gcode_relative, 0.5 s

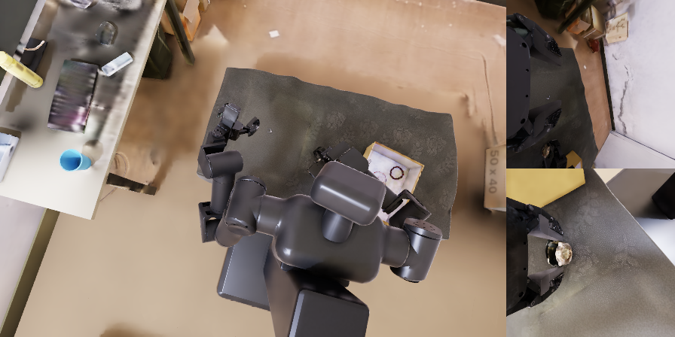R 313 -60 24, 0 0 -100, 59 81 0, 64. L 374 330 308, 78 -23 -59, -28 -96 0, 82. Camera -11 201 1403, 15 4 -99, 26 -97 0

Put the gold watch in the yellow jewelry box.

T1 G91 G1 X-1.2 Y-51.4 Z103.0 A0.0 B-0.3 C-16.1 S46.9
